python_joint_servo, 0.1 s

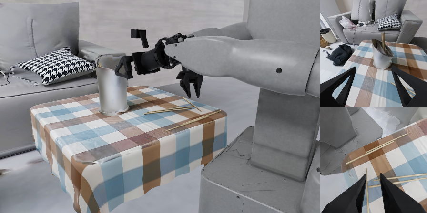R joints -33 -36 71 98 11 -1 77, 343 13 65, -45 35 -82, 63 78 -1, 34. L joints -30 4 3 -125 3 27 -1, 450 259 188, 93 3 -37, 2 -100 -3, 89. Camera -115 792 329, 59 -74 -33, -78 -63 0
right.servo_j([-0.583, -0.621, 1.231, 1.707, 0.189, -0.011, 1.352])
right.gripper.move(0.034)
left.servo_j([-0.523, 0.068, 0.054, -2.181, 0.061, 0.466, -0.013])
left.gripper.move(0.089)

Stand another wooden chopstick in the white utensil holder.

right.servo_j([-0.589, -0.624, 1.263, 1.719, 0.232, -0.012, 1.366])
right.gripper.move(0.035)
